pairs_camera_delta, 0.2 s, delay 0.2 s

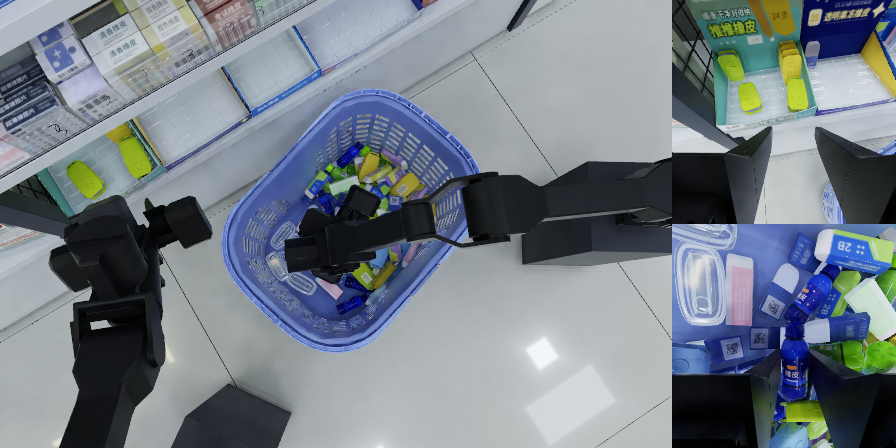R 16 7 1019, -1 -20 98, 45 -88 -17, 20. L -273 -16 685, -31 -60 74, 92 -38 8, 39. Camera 1058, 0 -15 -99

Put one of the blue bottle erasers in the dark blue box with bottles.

R: position x=-2 y=+1 z=-55 rotation rx=-0.1 ry=-0.9 rz=+0.2 grip=-5 | L: position x=+22 y=+12 z=-4 rotation rx=-1.6 ry=+2.2 rz=+3.2 grip=+1
